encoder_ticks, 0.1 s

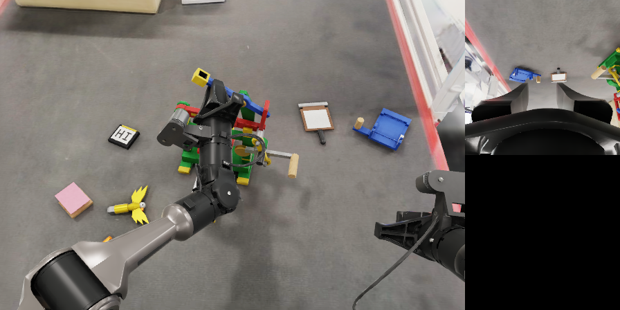R joints -1 60 -52 -1 48 1, 278 -312 231, 61 -1 -79, 3 100 1, 34. L joints -43 127 -93 -59 -55 -11, 529 13 264, 99 3 13, 10 51 -86, 15. Camera 22 -23 795, 56 0 -83, 1 -100 0
2032,2729,1459,2038,2592,2059,34,1559,3492,987,1375,1425,1924,15

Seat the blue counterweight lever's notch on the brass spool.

2032,2729,1459,2038,2592,2059,34,1554,3488,974,1389,1426,1971,0
